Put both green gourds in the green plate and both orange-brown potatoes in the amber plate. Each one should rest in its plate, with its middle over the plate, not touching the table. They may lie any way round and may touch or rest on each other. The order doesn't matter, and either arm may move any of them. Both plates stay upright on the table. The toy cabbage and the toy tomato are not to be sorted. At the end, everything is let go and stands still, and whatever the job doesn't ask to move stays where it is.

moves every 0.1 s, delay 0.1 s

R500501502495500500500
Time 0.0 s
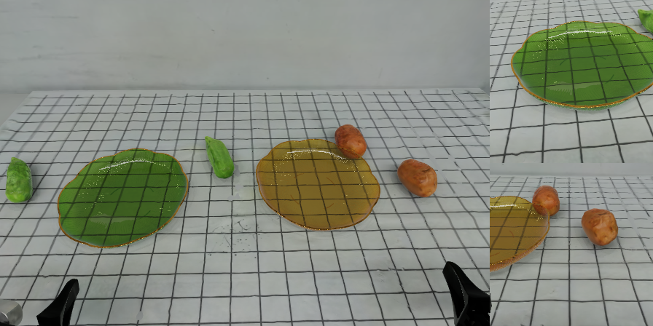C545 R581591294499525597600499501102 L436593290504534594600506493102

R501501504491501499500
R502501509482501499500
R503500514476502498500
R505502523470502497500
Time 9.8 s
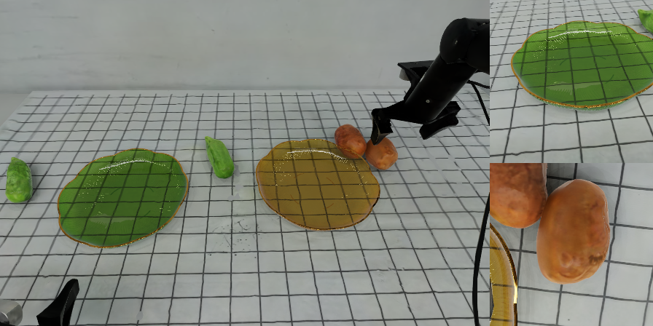C545 R582600367498597525599499514099 L436593290504534594600506493102

hold
hold
hold
hold
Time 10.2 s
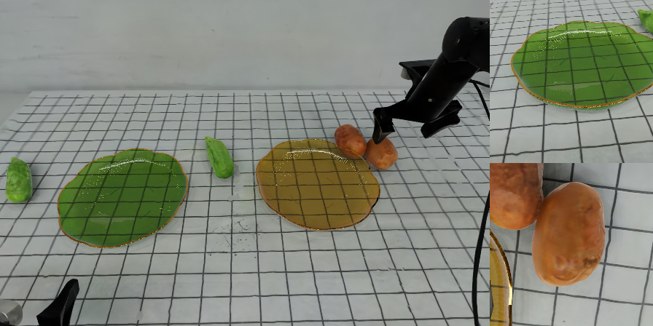C545 R582600368497597525599499515099 L436593290504534594600506493102

hold
hold
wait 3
R501510502500499503493
R502520503499498506493
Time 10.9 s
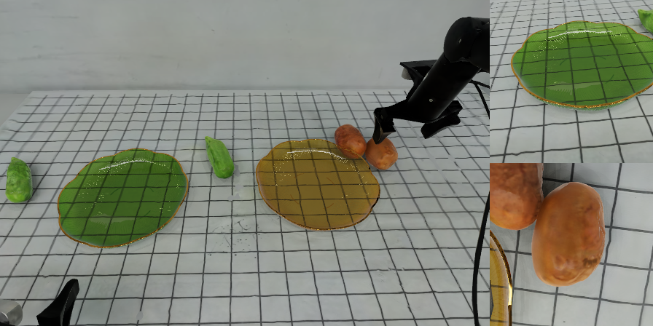C545 R582601368496597524599500515098 L436593290504534594600506493102

R502534507498497510495
R500545509497497513500
R498540508498498511500
R496530507499498507500
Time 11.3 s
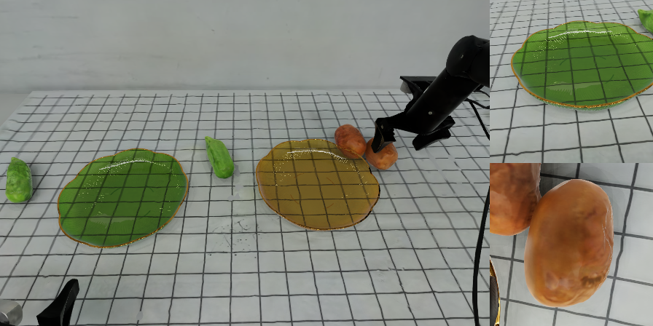C545 R583611369485597521598512517092 L436593290504534594600506493102

R497514505
R498505503
R499500503
R500499503
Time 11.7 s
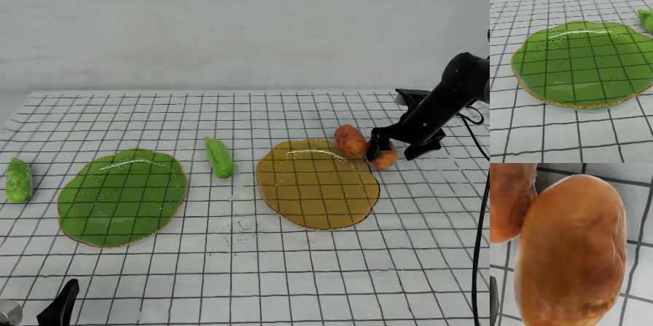C545 R582617370480596519597516518092 L436593290504534594600506493102

R500499503
R500499503
R500500502
hold
hold
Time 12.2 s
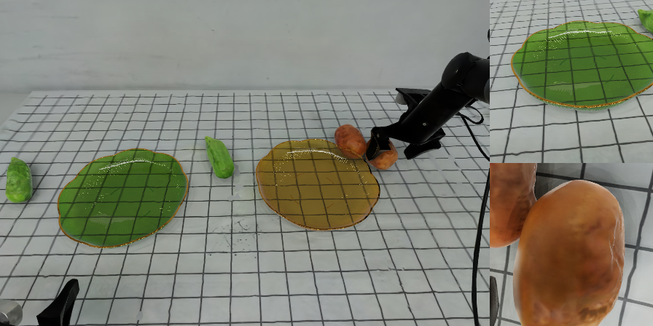C545 R582617371480596520597516518092 L436593290504534594600506493102

hold
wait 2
R498506500
R497512502500501500500
R496514503
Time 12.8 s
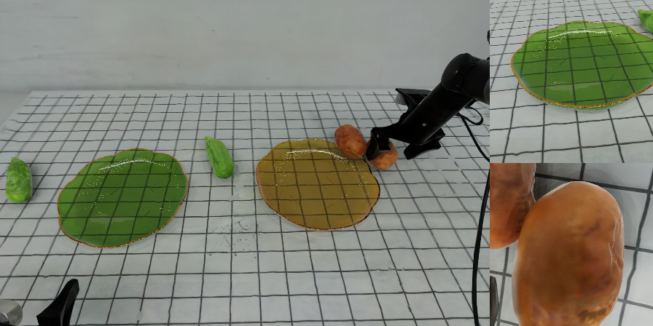C545 R582617371480596521597516518092 L436593290504534594600506493102

R495516503499500500500
R496511501499500500460
R497505500499499500460
R497501500500499500460
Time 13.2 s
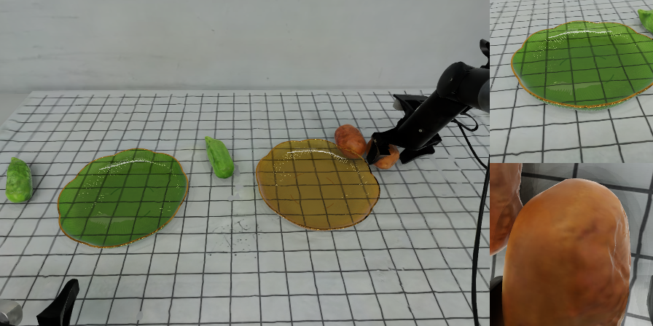C545 R582621371481596521597516517069 L436593290504534594600506493102

R497501500500499500460
R496501500499499500460
R496501500499500500460
R496501500499500500460
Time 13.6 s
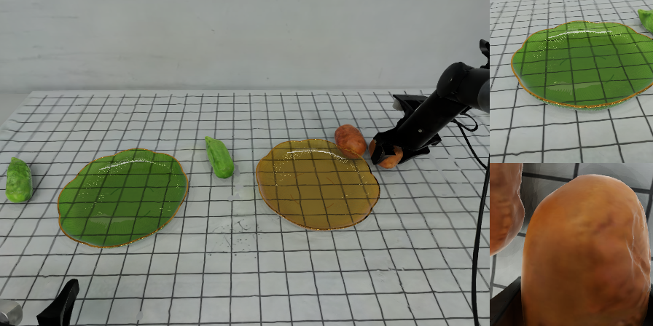C545 R582621371481596521597516518055 L436593290504534594600506493102

R497501500499500500460
hold
hold
hold
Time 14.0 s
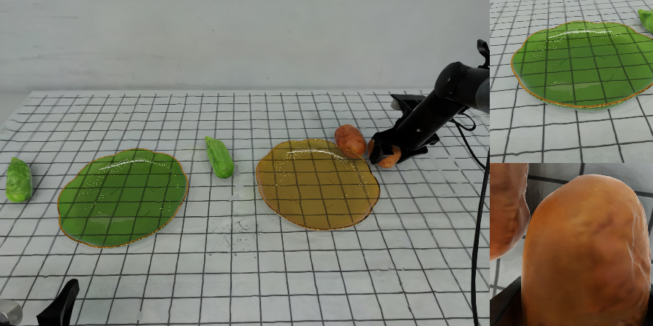C545 R582621372481596521597516518055 L436593290504534594600506493102

hold
hold
R500491499502500500505
R500482500504500499500
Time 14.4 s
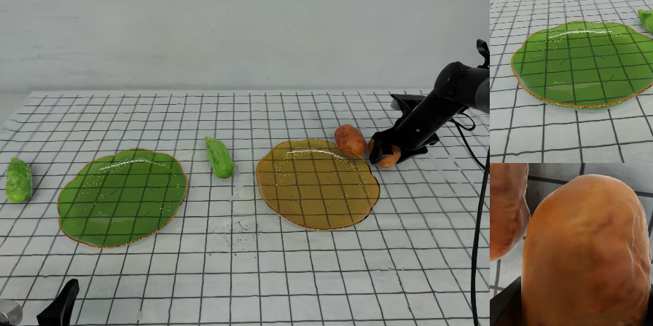C545 R581621372480596521597516518055 L436593290504534594600506493102

R493461496508500499500
R486442492512500499500
R468444484511498500500
R453455478510497500500
